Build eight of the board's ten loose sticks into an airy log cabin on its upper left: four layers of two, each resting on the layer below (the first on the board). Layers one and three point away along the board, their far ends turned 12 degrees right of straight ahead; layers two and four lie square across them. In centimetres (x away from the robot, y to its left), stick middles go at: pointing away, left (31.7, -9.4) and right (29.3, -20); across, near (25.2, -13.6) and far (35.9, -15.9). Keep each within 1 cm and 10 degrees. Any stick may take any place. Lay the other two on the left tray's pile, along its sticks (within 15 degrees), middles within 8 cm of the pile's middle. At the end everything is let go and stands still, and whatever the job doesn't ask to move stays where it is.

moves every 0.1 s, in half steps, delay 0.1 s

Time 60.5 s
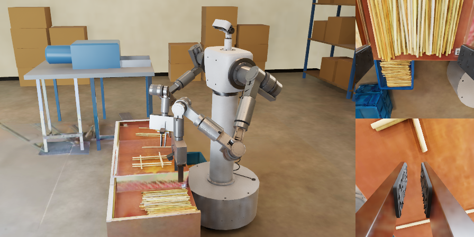C520 R483699688494599487405498530014e493654768 L505689583500600500484500599094e568652574

R524512568497584484500
R523512566497582484500
R524516568498582482500
R526520571498584482500
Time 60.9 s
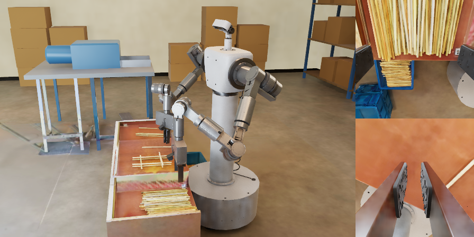C520 R489701705499599488450510586014e503667776 L505689583500600500484500599094e568652574

R527530573499576485500
R529538574498568487500e546554557
R520540550498540493500e524538551
R510538525501512498500
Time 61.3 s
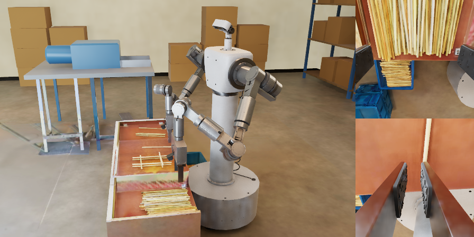C520 R493707719502599487496513599014e511677784 L505689583500600500484500599094e568652574

R506528508
R502520501
R500510500
Re491500507
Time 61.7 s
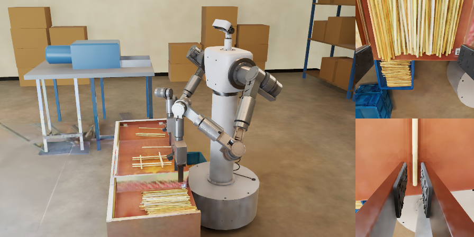C520 R494712720502599487499513599014e513680788 L505689583500600500484500599094e568652574

Re490500505
hold
hold
hold
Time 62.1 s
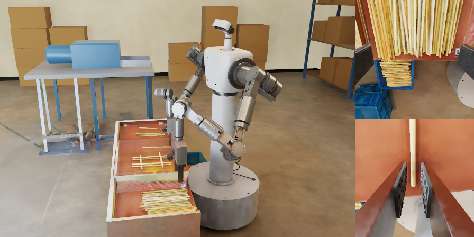C520 R494713721502599487499513599014e513680789 L505689583500600500484500599094e568652574

R501508498
R499516496
R501516496
R501512498
R500508500500500500486e486500510
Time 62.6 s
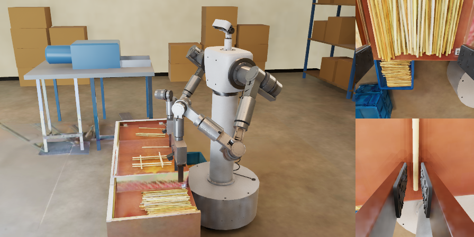C520 R494715719502599487499513599014e513680790 L505689583500600500484500599094e568652574

R500504500500500500486e481498510
hold
hold
hold
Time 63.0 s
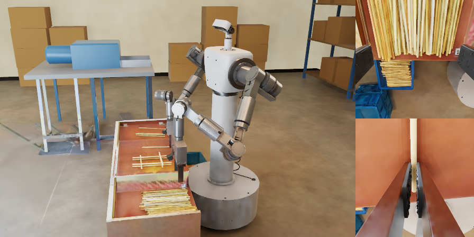C520 R494716720502599487499513599004e510679790 L505689583500600500484500599094e568652574

hold
R497478501500496500496
R496456501499492502496
R469442474503468510497
R444434448505442515496
R433444433505430517496
